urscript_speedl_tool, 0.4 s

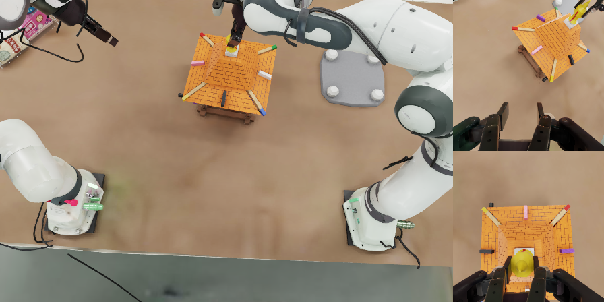R 34 855 694, -25 97 4, 19 1 98, 34. L -326 798 647, 47 88 6, 63 -29 -72, 45. Camera 1205, 2 94 35, 100 -2 0

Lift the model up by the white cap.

speedl(in_tool([0.014, -0.001, -0.054, 0.00, 0.00, 0.00]), a=5) # right
rq_move(255) # right
speedl(in_tool([0.000, 0.000, 0.000, 0.00, 0.00, 0.00]), a=5) # left
rq_move(124) # left
